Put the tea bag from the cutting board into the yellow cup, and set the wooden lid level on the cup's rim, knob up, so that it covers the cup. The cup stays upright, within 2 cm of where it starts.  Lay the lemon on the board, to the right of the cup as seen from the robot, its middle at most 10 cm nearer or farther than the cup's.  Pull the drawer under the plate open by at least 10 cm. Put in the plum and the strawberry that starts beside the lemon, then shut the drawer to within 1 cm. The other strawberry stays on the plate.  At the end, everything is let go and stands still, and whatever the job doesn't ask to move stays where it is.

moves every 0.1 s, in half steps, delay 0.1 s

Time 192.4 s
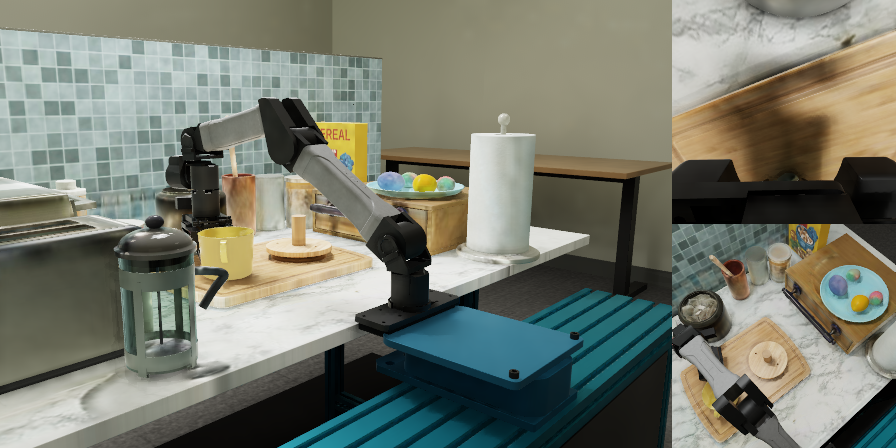C511 R439579556501600496591501541034

R485494494499500506495
R487494494498500506495
R490494493496500505495
R490494493496500505495
R490494493496500505495
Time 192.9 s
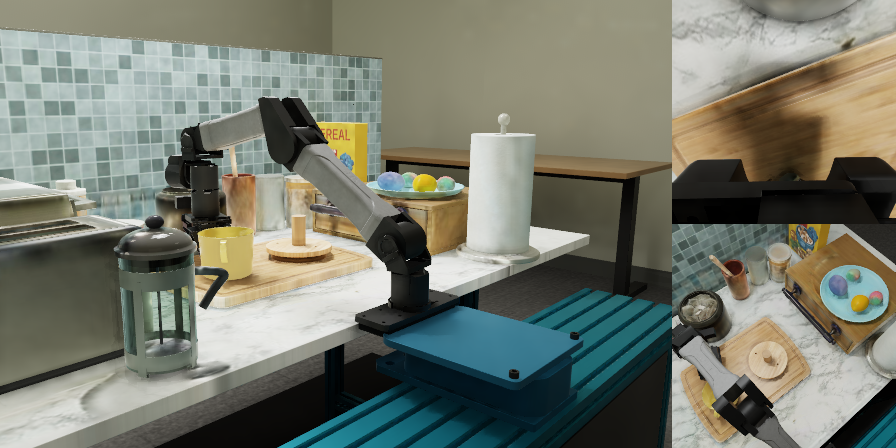C511 R439579556500600496591501541028

R492494494498500504495
R498496499499500502495
R509496510503500497507
R514498519504502495500
R513498516506502496500
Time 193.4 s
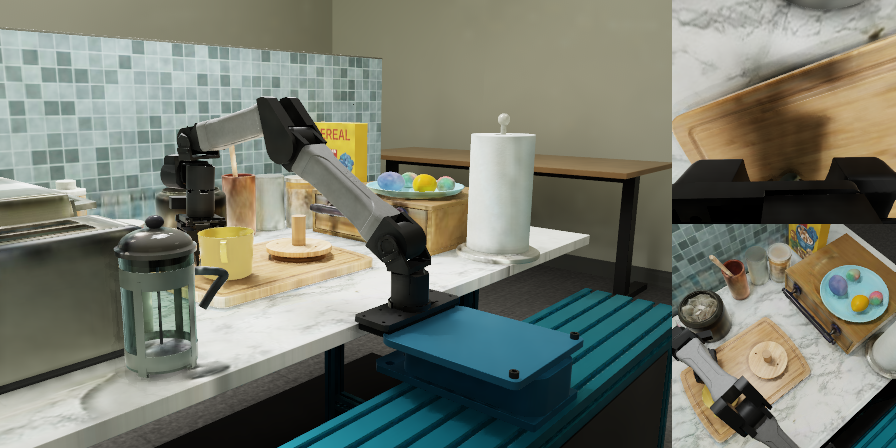C511 R435578553496600493591506542027

R509498515506500496500
R513500510
R510500511
R507500509
R504500506
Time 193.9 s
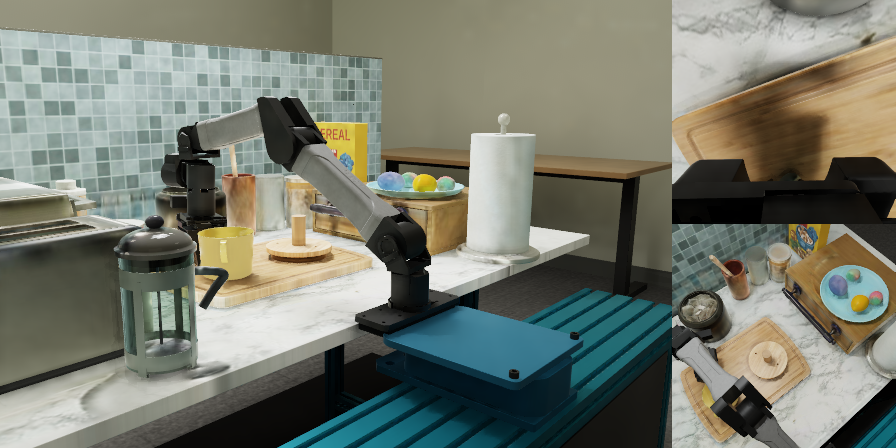C511 R436578554497600495591505541027

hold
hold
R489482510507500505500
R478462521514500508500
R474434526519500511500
